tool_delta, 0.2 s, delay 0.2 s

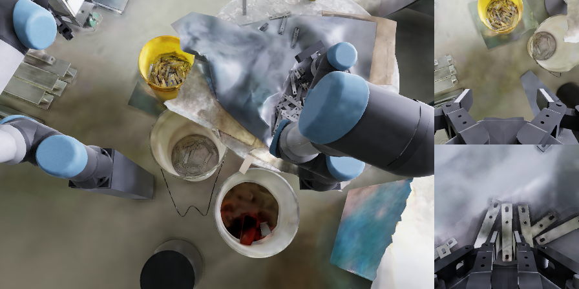R 330 987 487, -6 97 24, 84 -7 54, 20. L -424 703 499, 0 100 5, 75 3 -66, 85. Camera 1033, 1 97 23, 100 -1 0

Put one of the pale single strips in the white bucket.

R500502504501499500500 L500500500
